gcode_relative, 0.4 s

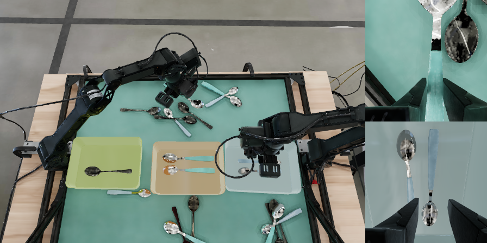R 2 -273 93, 0 0 -100, 100 -7 0, 28. L 275 22 59, 12 -11 -99, -80 58 -16, 15. Camera -290 -16 1016, 42 2 -91, 0 -100 -2

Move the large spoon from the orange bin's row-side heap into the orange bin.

T1 G91 G1 X0.0 Y0.0 Z0.0 A0.0 B0.0 C0.0 S28.5
T2 G91 G1 X-3.9 Y5.8 Z21.5 A-1.7 B1.9 C14.6 S0.0
